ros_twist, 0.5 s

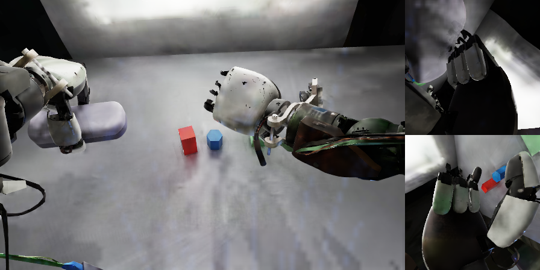R 478 -30 85, 44 -1 -90, -52 -81 -25, 53, tips 16 106 82, 17 29 89, 22 76 16, 40 75 8, 57 72 -1. L 440 270 119, 3 -37 -93, 99 10 -1, 65, tips 31 -114 76, 33 -21 79, 18 -74 12, 32 -73 -2, 46 -74 -15. Camera 162 31 483, 57 4 -82, -1 -100 -5

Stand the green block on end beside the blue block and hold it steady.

right_twist: {linear: {x: 0.006, y: -0.026, z: -0.008}, angular: {x: -0.34, y: -0.33, z: 0.51}}
right_gripper: {position: 0.059}
right_thumb: {thumb_x: 0.000, thumb_y: 0.000, thumb_z: 0.000}
right_index: {index_x: 0.000, index_y: 0.000, index_z: 0.000}
right_middle: {middle_x: 0.000, middle_y: 0.000, middle_z: 0.000}
right_ring: {ring_x: 0.000, ring_y: 0.000, ring_z: 0.000}
right_little: {little_x: 0.000, little_y: 0.000, little_z: 0.000}
left_twist: {linear: {x: 0.000, y: 0.000, z: 0.000}, angular: {x: 0.00, y: 0.00, z: 0.00}}
left_gripper: {position: 0.022}
left_thumb: {thumb_x: 0.000, thumb_y: 0.000, thumb_z: 0.000}
left_index: {index_x: 0.000, index_y: 0.000, index_z: 0.000}
left_middle: {middle_x: 0.000, middle_y: 0.000, middle_z: 0.000}
left_ring: {ring_x: 0.000, ring_y: 0.000, ring_z: 0.000}
left_little: {little_x: 0.000, little_y: 0.000, little_z: 0.000}
